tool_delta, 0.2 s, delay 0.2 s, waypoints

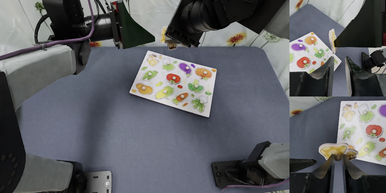R 81 319 355, -13 70 71, 90 38 -20, 13. L 21 313 348, 97 0 26, 22 -54 -81, 19. Camera 565, 3 88 48, 100 -4 0

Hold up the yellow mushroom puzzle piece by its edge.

R523489485507512519487 L501498517500500500501
